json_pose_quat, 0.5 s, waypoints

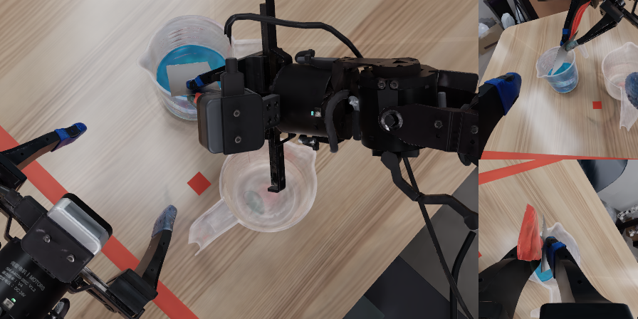R 328 -151 155, 77 38 -51, 64 -56 53, 2. L 305 -52 203, 14 -95 -29, -96 -5 -28, 90. Camera 136 -9 816, 17 -18 -97, -72 -69 0
{"right": {"position": [0.328, -0.151, 0.155], "rotation": [0.051, 0.733, 0.468, 0.491], "gripper": 0.002}, "left": {"position": [0.305, -0.052, 0.203], "rotation": [0.317, 0.523, -0.611, 0.503], "gripper": 0.090}}

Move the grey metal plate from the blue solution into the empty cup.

{"right": {"position": [0.266, -0.160, 0.243], "rotation": [-0.052, 0.686, 0.523, 0.504], "gripper": 0.000}}
